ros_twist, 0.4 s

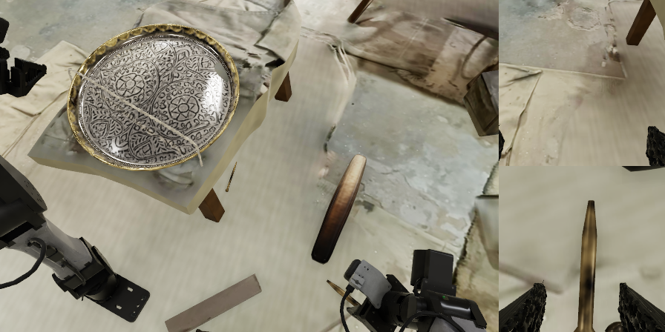R 204 -188 39, 7 46 -89, 97 -22 -4, 51. L 271 593 295, 82 2 -57, 2 -100 -2, 94. Camera -21 -51 846, 44 22 -87, 44 -90 0

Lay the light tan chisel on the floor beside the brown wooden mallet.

right_twist: {linear: {x: 0.009, y: 0.016, z: -0.014}, angular: {x: 0.01, y: 0.00, z: 0.01}}
right_gripper: {position: 0.050}
left_twist: {linear: {x: 0.000, y: 0.000, z: 0.000}, angular: {x: 0.00, y: 0.00, z: 0.00}}
left_gripper: {position: 0.094}
